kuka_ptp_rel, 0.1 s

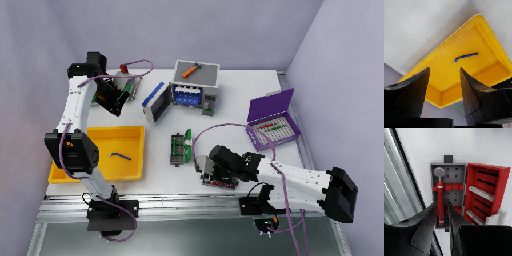R joints 60 60 34 -37 -6 -17, 101 -113 62, 13 45 -88, 98 -22 4, 18. L joints 1 101 104 -79 11 39, 349 297 206, 24 -19 -95, -64 -77 -1, 50. Camera -168 7 956, 49 -2 -87, -3 -100 1

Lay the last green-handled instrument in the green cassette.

R: PTP_REL {A1 -1.06, A2 -2.33, A3 1.10, A4 -2.53, A5 0.96, A6 3.02}
R: GRIP(17.3)
L: GRIP(50.5)
